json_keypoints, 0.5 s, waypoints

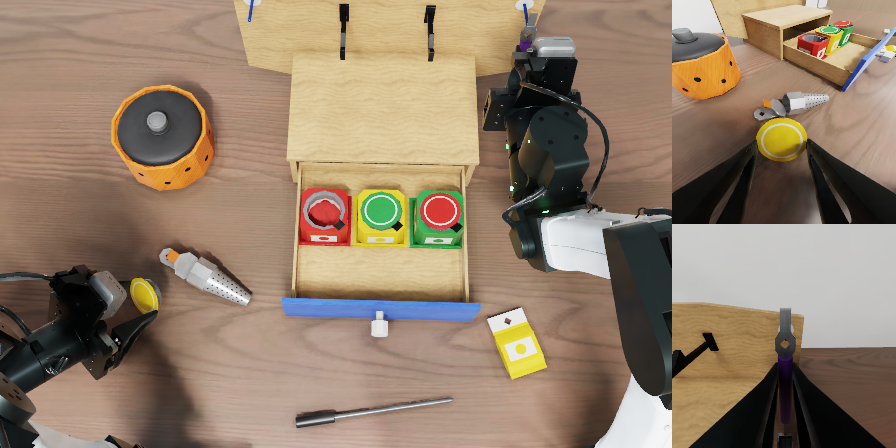R 507 -179 172, 100 -2 -8, -2 -100 0, 14. L 230 302 50, 60 -62 -50, -72 -70 0, 51. Camera 11 34 915, 35 2 -94, 1 -100 -2
{"right": {"points": [387.6, -176.1, 181.5, 507.6, -161.9, 171.6, 506.8, -195.4, 171.6]}, "left": {"points": [157.6, 376.4, 110.1, 204.1, 276.9, 50.1, 255.2, 326.3, 49.8]}}

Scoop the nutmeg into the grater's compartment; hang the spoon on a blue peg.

{"right": {"points": [396.5, -177.4, 178.2, 516.3, -171.1, 168.4, 515.7, -191.0, 168.4]}, "left": {"points": [157.6, 376.5, 109.9, 205.5, 278.2, 50.1, 253.8, 324.9, 49.8]}}
